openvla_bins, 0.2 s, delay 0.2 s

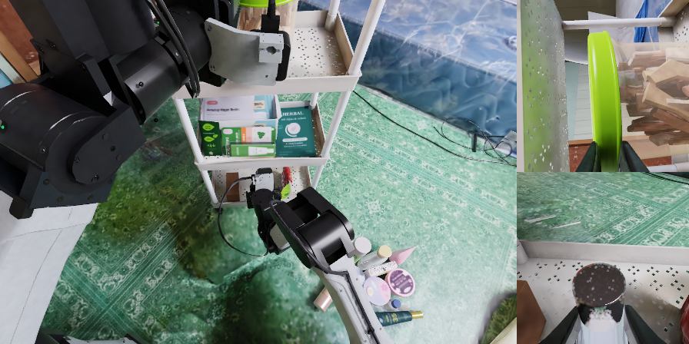R 5 26 883, -13 -64 76, 99 -13 6, 27. L -30 -199 316, 43 -73 53, -4 57 82, 15. Camera 900, -1 -52 -85

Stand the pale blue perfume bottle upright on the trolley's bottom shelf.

128 133 135 129 128 129 0 127 117 145 123 127 126 0
